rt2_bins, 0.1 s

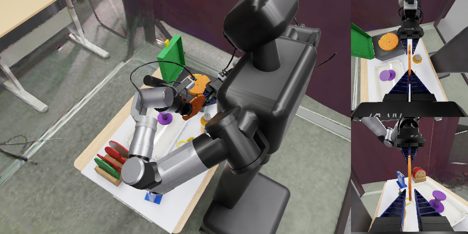R 222 -88 203, 27 96 0, 96 -27 0, 25. L 245 -6 263, -19 -65 -74, -96 27 1, 6. Camera -57 585 1182, 29 -47 -84, -85 -53 0

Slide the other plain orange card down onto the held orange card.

0 125 118 129 128 128 128 192 128 128 128 128 128 128 255
